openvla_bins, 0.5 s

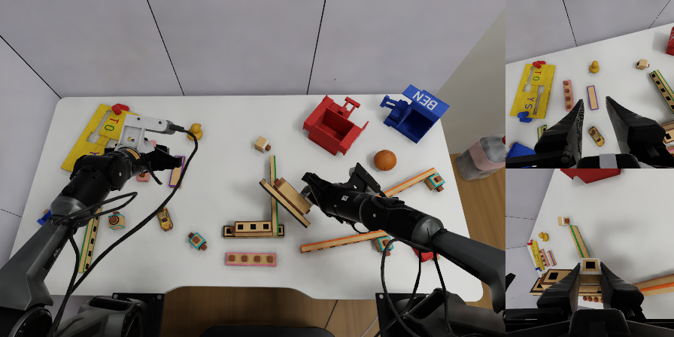R 141 62 768, -40 -7 92, 69 64 35, 31. L -222 -40 752, 13 -21 97, 99 13 -10, 39. Camera 854, -4 -40 -92

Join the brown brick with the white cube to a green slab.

114 127 122 155 125 101 0 168 142 111 122 146 153 100
